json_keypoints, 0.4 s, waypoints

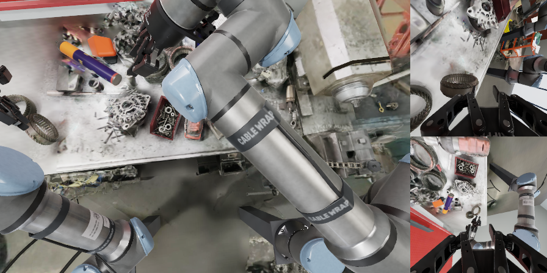R 530 132 483, -8 64 -76, -98 9 18, 48. L 509 586 177, -53 -35 -77, -64 -43 64, 48. Camera 260 20 922, 20 -6 -98, -9 -99 5
{"right": {"points": [539.6, 55.3, 574.5, 563.2, 129.2, 476.8, 496.1, 135.3, 489.2]}, "left": {"points": [571.9, 628.6, 269.4, 486.9, 571.3, 198.3, 530.4, 600.7, 155.1]}}

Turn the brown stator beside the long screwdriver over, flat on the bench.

{"right": {"points": [539.7, 55.2, 574.2, 562.9, 129.3, 476.6, 496.5, 135.3, 488.9]}, "left": {"points": [619.2, 507.7, 222.4, 508.2, 523.3, 167.7, 553.4, 552.4, 126.3]}}
